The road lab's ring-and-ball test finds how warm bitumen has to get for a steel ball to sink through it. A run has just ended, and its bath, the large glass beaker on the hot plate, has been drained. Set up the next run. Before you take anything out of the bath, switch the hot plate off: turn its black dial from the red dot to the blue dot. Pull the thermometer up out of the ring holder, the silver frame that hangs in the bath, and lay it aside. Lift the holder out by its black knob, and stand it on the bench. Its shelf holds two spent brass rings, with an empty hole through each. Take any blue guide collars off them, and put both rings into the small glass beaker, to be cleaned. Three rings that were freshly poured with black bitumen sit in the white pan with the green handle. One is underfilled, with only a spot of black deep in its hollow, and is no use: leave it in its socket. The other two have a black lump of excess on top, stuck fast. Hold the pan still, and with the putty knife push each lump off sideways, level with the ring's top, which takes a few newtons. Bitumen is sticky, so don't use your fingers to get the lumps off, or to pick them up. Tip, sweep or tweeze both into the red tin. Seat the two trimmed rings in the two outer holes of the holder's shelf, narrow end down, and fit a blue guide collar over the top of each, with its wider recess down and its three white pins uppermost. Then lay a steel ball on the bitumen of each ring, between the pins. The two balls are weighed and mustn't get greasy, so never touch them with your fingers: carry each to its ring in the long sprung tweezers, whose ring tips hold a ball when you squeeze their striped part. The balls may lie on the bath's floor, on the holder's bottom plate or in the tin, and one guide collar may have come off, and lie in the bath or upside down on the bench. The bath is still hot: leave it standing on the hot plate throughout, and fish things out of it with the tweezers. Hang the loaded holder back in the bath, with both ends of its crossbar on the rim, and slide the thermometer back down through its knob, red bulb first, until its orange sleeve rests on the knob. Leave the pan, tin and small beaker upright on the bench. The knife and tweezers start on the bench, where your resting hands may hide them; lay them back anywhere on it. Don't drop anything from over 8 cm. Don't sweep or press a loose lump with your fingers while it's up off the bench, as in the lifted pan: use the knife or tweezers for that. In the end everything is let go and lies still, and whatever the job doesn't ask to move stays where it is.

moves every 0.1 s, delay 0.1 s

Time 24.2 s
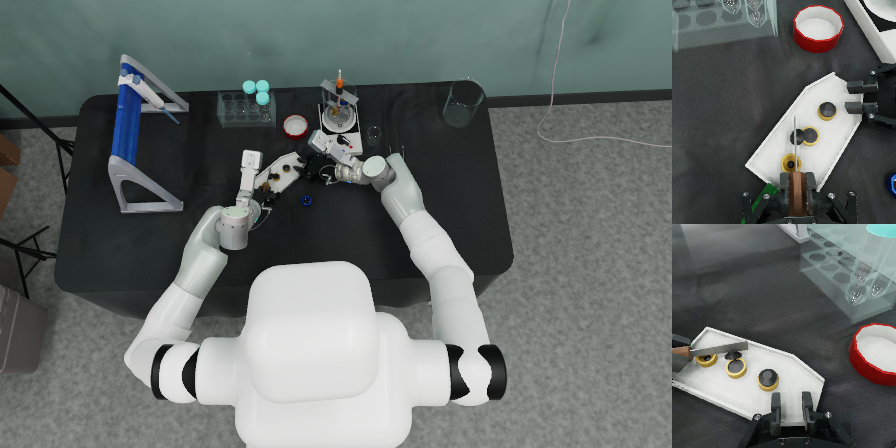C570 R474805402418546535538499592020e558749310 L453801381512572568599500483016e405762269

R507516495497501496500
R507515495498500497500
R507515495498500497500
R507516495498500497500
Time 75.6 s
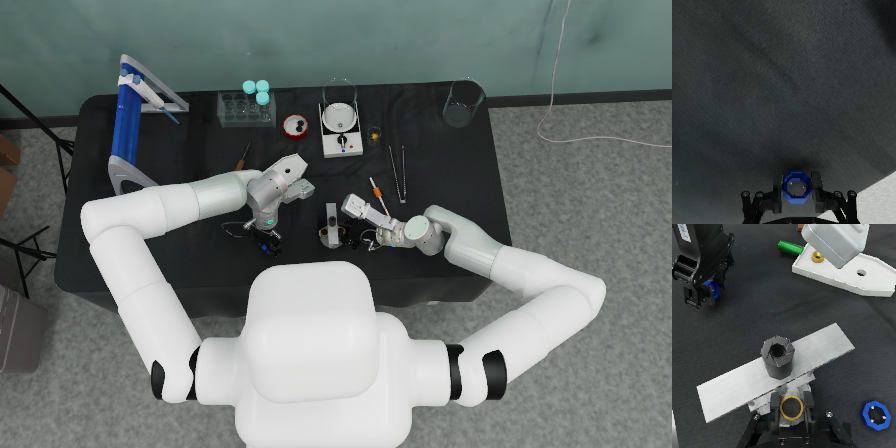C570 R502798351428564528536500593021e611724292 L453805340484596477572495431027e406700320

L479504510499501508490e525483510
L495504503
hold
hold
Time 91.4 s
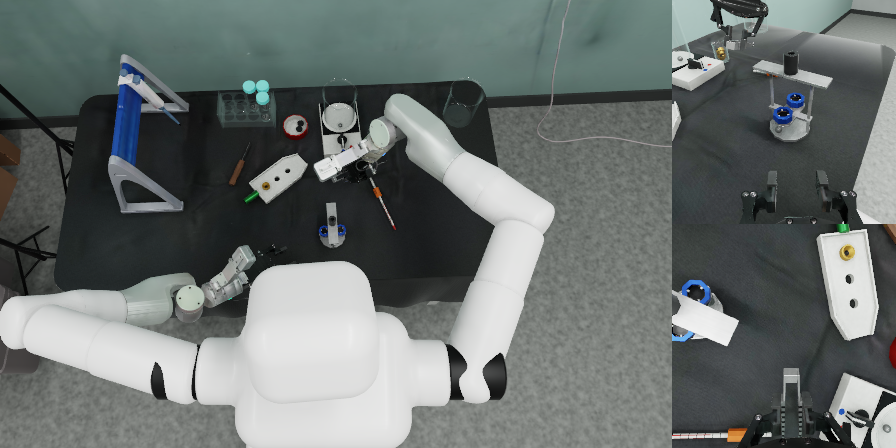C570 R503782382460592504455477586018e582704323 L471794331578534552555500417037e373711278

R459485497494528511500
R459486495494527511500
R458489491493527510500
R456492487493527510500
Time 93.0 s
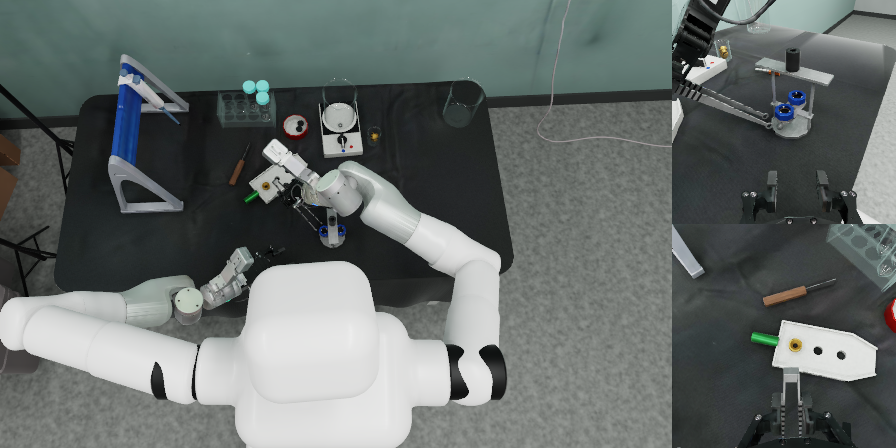C570 R468779370447576537558500581018e572743311 L471794331578534553556500417037e373711277

R500502499
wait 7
R503503498
R506506497
R508509496
R508508495e515489503
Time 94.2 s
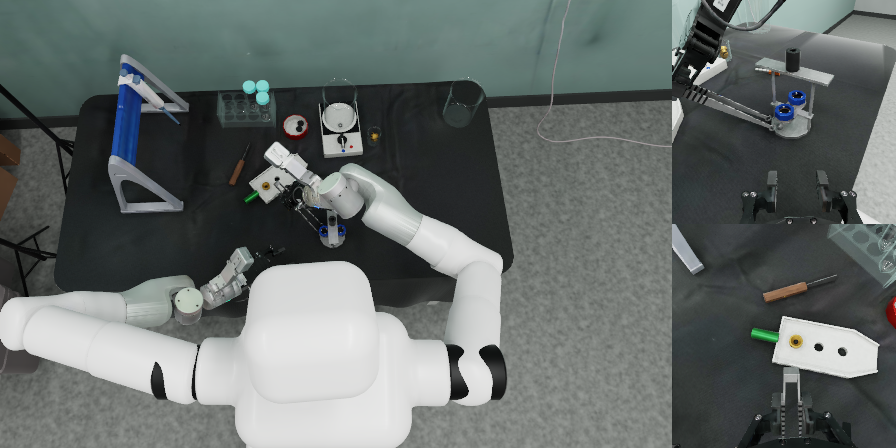C570 R469781369447576537558500581018e574743311 L471794331578534553556500417037e373711277

R507507495e515486505
R509505499
R506502500
R502500500
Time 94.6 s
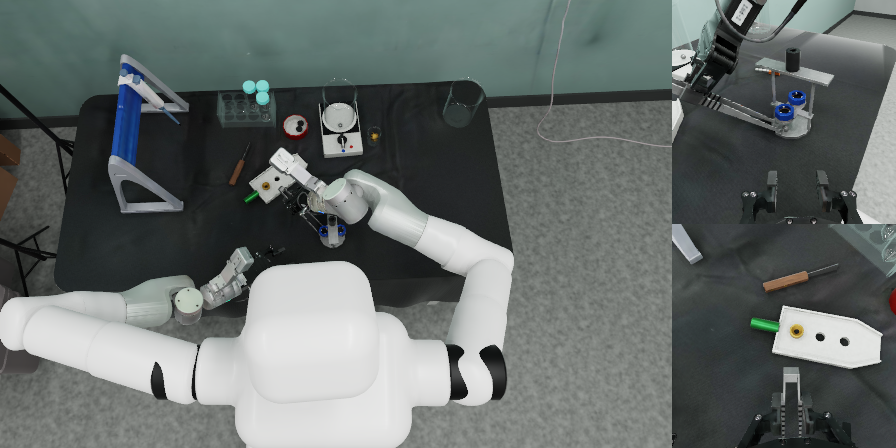C570 R471784368447576537558501582018e577741311 L471794331578534553556500417037e373711277

hold
hold
hold
hold
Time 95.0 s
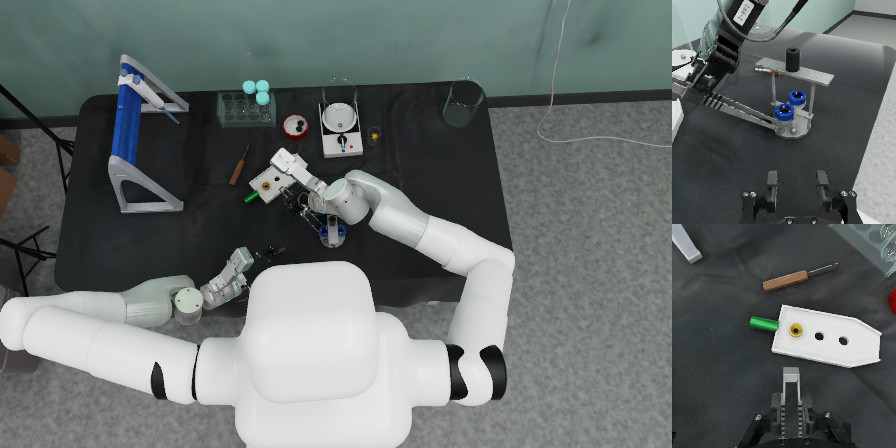C570 R471784368447576537558500582018e578740311 L471794331578534553556500417037e373711277

hold
hold
hold
hold
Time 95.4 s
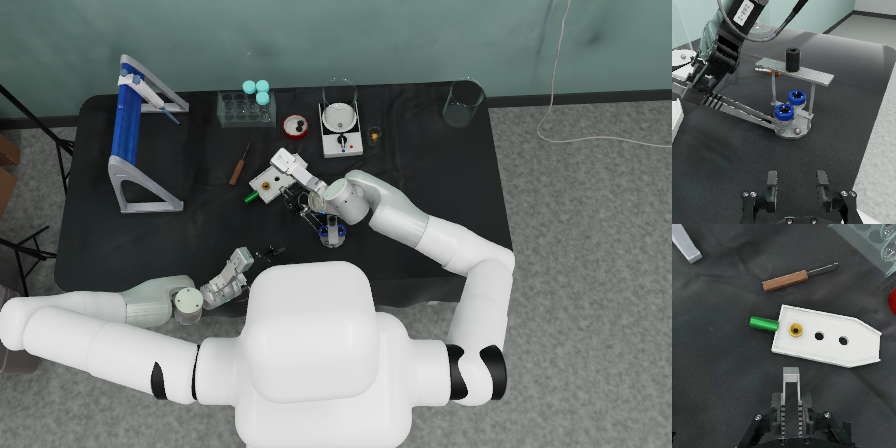C570 R471784368447576537558500582018e578740311 L471794331578534553556500417037e373711277

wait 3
R497496503
R493492505
R489492503500498499500
R487494500500495498500e492481516
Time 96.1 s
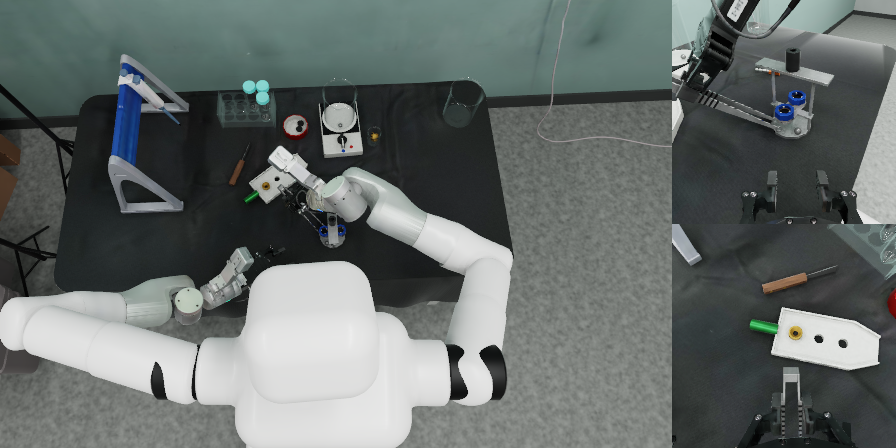C570 R470783369448577537558500582018e576739313 L471794331578534553556500417037e373711277

R485501491498490495500e491473520
R486505487498487492500
R483508481497484491500
R482509477497482490500
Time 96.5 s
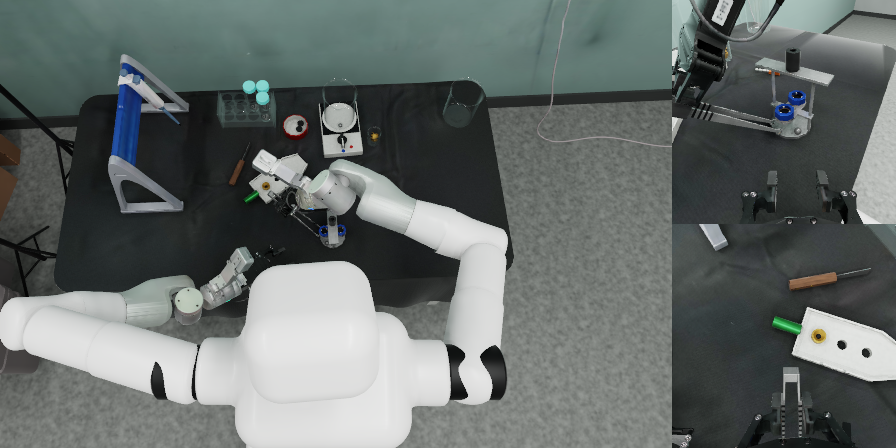C570 R464784364449582525545500589018e571731319 L471794331578534553556500417037e373711277

R485510475498482489500e474461521
R488511474498482489500e473458519
R493509479500483489500
R494508482500485490500
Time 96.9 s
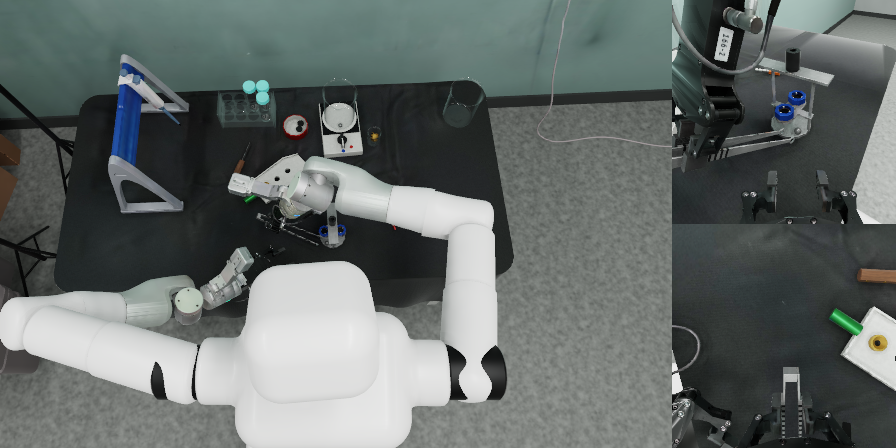C570 R459789353457590508521501598018e562719326 L471794331578534553556500417037e373711277

R499506486500490494500
R504504492501494496500
R509503496500497498500e502484503
R510503498e506484502
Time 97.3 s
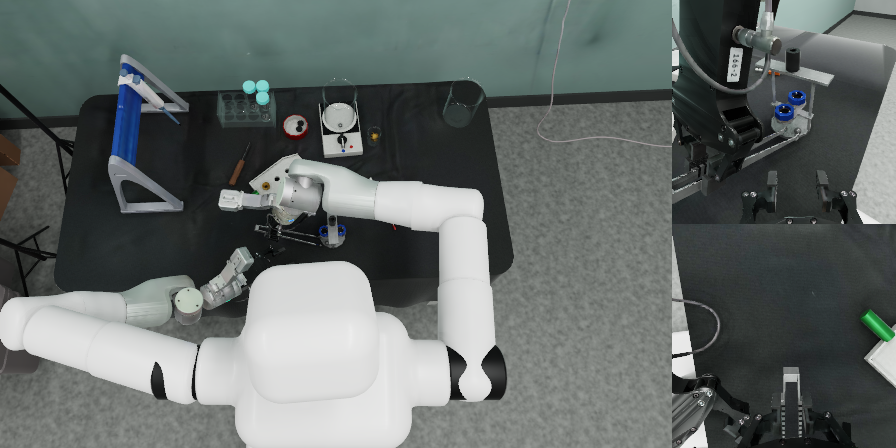C570 R458792346464593502508501600018e558712328 L471794331578534553556500417037e373711277

R512502503
R510503502
R506502502
R503501503
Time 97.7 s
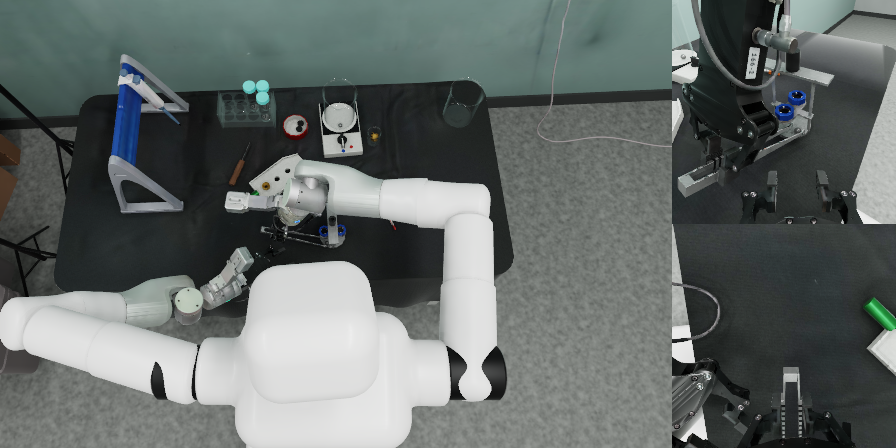C570 R462793347465593503507500600018e559709329 L471794331578534553556500417037e373711277

R501500504e498490501
R501500506e497488502
R501500507
R500501504
